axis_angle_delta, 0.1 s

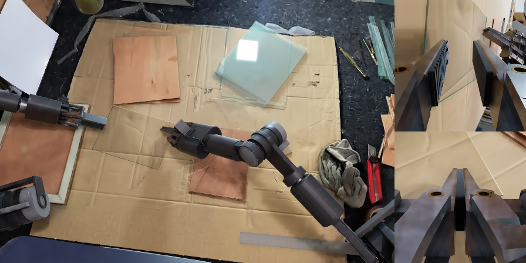R 496 105 26, 38 67 -63, 87 -49 0, 0. L 485 292 45, 10 -89 -45, 5 -44 89, 23. Camera 49 -49 975, 43 6 -90, 14 -99 0

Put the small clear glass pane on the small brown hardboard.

right position: 0.0 0.1 0.6; gripper: 1.3
left position: 0.0 0.0 0.0; rotation: 0.87 -0.49 -0.02 0.1; gripper: 2.4
